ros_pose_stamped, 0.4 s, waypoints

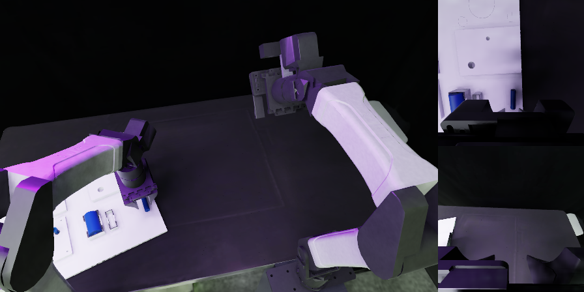R 336 -249 222, 74 1 -67, 0 -100 -1, 73. L 263 105 43, 24 6 -97, 17 -98 -2, 31. Camera -131 8 719, 61 -16 -78, -25 -97 0
right_pose: {position: {x: 0.3359, y: -0.2485, z: 0.2224}, orientation: {x: -0.915, y: 0.001, z: -0.404, w: 0.005}}
right_gripper: {position: 0.0731}
left_pose: {position: {x: 0.2628, y: 0.1048, z: 0.0433}, orientation: {x: -0.989, y: -0.086, z: -0.123, w: 0.019}}
left_gripper: {position: 0.0309}

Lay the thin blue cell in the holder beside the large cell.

right_gripper: {position: 0.0732}
left_pose: {position: {x: 0.2787, y: 0.1049, z: 0.0245}, orientation: {x: -0.988, y: -0.082, z: -0.131, w: 0.010}}
